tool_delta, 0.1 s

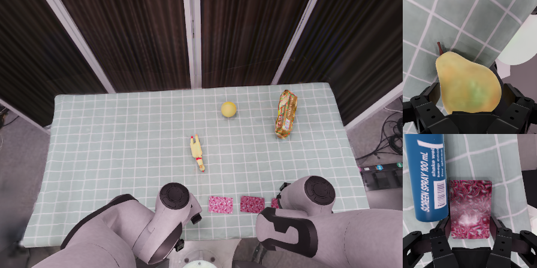R 262 899 96, 0 100 0, -20 0 -98, 53. L -123 880 12, -17 96 -22, 54 -10 -84, 85. Camera 915, -1 92 38, 100 1 0

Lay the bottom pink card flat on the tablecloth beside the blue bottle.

R500501498500500500501 L499500500
